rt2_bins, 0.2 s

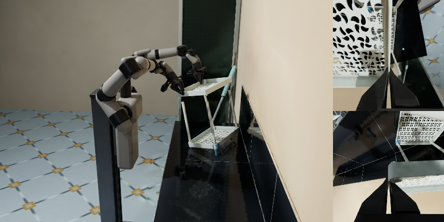R 334 100 382, 61 -22 -76, 42 90 8, 4. L 420 373 375, 24 -2 -97, -88 43 -23, 3. Base. Camera 502 -1675 925, -14 93 -34, 99 15 0

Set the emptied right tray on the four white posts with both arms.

0 128 128 128 128 128 128 255 128 128 128 128 128 128 255 128 136 128
